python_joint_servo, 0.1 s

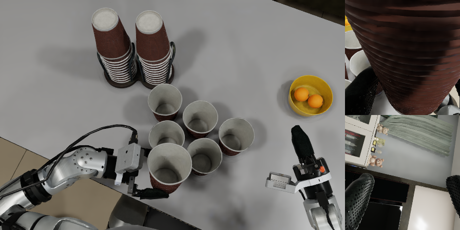R joints -7 -52 -8 0 -51 -38 -6, 352 -165 278, 75 64 17, -36 18 92, 77. L joints 11 69 -2 -46 -64 26 -33, 184 48 198, 26 -94 -23, -94 -31 18, 71. Camera 67 -16 961, 31 13 -94, 38 -92 0
right.servo_j([-0.131, -0.904, -0.134, 0.005, -0.898, -0.670, -0.112])
right.gripper.move(0.077)
left.servo_j([0.197, 1.198, -0.043, -0.794, -1.125, 0.454, -0.576])
left.gripper.move(0.071)

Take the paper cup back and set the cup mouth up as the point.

right.servo_j([-0.112, -0.908, -0.079, 0.024, -0.397, -0.634, 0.125])
right.gripper.move(0.078)
left.servo_j([0.585, 0.940, -0.183, -0.824, -0.554, 0.160, -0.450])
left.gripper.move(0.068)
